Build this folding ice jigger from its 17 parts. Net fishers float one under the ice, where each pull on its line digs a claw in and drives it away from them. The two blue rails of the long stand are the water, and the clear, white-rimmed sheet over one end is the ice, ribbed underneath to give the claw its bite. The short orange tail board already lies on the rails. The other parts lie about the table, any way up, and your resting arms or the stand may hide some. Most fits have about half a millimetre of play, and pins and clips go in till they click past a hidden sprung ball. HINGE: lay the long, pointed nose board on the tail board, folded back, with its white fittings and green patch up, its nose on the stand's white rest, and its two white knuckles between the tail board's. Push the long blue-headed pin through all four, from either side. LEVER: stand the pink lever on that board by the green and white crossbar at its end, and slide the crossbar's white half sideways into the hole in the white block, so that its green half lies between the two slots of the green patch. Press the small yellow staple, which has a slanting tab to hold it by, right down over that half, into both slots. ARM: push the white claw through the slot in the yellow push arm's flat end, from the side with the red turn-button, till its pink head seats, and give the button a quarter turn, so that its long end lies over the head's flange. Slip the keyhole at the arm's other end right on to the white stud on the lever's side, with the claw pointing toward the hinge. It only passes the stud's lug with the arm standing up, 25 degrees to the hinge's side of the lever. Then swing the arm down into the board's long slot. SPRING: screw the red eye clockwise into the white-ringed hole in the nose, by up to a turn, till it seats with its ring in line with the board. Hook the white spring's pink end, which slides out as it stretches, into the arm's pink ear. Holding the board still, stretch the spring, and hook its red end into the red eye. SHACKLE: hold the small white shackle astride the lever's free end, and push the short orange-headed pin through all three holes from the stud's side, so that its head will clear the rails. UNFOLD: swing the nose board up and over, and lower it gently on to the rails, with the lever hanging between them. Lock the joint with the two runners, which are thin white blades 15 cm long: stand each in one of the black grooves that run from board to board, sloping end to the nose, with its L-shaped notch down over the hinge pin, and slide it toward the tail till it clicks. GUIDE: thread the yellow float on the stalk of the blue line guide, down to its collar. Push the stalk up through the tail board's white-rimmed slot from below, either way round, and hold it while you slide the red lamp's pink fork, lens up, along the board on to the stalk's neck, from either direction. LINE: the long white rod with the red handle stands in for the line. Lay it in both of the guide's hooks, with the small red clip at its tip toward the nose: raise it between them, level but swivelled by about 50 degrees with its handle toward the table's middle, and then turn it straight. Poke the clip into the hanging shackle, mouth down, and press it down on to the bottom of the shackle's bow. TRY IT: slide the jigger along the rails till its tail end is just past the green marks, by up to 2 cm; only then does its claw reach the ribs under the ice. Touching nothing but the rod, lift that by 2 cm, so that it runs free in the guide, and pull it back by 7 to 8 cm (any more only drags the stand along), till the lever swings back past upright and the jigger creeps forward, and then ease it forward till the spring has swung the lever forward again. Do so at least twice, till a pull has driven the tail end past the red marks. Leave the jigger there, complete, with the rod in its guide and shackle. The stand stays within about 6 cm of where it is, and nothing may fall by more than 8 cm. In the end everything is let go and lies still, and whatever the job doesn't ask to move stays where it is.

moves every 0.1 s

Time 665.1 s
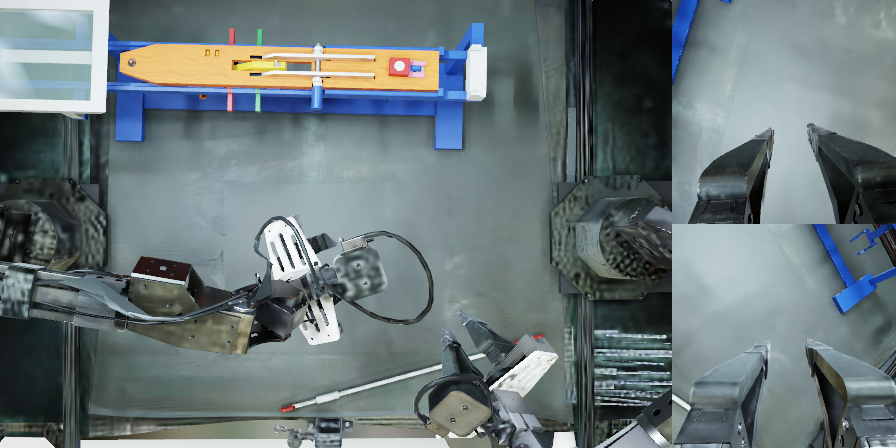C588 R538662224466571562551459575026 L503672243546585525535509407026

R498489480494491499500 L505528466505501498500
R498492488496496501500 L506529466505501498500
R496493493497498502500 L507529467505501498500
R496493494497498502500 L508528466504502498500
R497494495498499502500 L511526466503502496500
